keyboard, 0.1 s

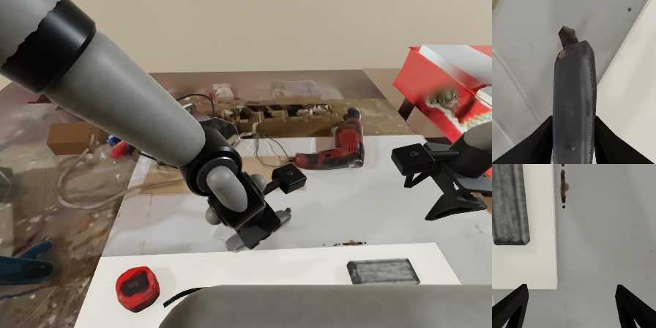R 321 362 265, -18 98 -1, -4 1 100, 71. L 28 417 238, 29 94 19, 53 1 -85, 33. Base. Camera 498, 0 71 70, 100 0 0

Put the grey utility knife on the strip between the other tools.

L> d4 s11 e4 x33
